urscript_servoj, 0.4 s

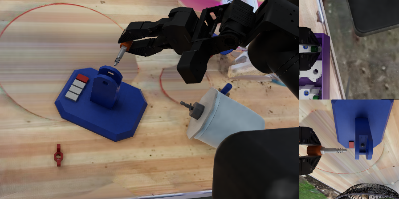R joints -45 -31 43 -78 37 -31 54, 571 -5 113, 36 62 -70, 35 61 71, 21. L joints 93 98 80 -112 -42 -67 -56, 278 371 50, 0 0 -100, 23 97 0, 13. Camera 4 201 850, 48 -26 -84, -16 -96 21
servoj([-0.7904, -0.5380, 0.7552, -1.3665, 0.6457, -0.5348, 0.9446]) # right
rq_move(206) # right
servoj([1.6184, 1.7158, 1.3964, -1.9543, -0.7251, -1.1625, -0.9752]) # left
rq_move(224) # left

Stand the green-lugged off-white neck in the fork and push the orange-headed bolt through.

rq_move(232) # right
servoj([1.5637, 1.6847, 1.4146, -1.9731, -0.5872, -1.2147, -1.0926]) # left
rq_move(255) # left
